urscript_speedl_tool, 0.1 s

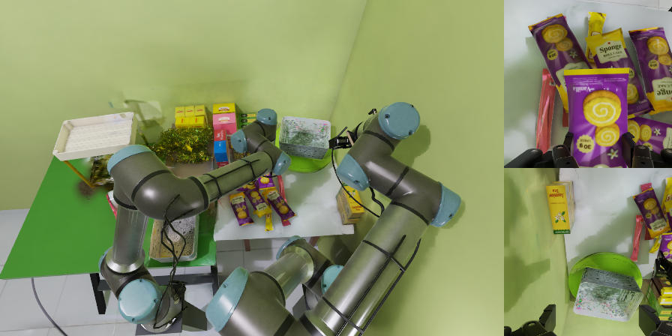R 290 659 527, 0 87 49, -100 3 -4, 87. L 31 985 634, -3 99 -17, -99 -5 -13, 52. Camera 1098, -2 83 56, 100 2 0

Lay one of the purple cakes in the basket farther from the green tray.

speedl(in_tool([0.000, 0.000, 0.000, 0.00, 0.00, 0.00]), a=5) # right
rq_move(1) # right
speedl(in_tool([0.015, 0.002, -0.001, 0.00, 0.00, 0.00]), a=5) # left
rq_move(102) # left
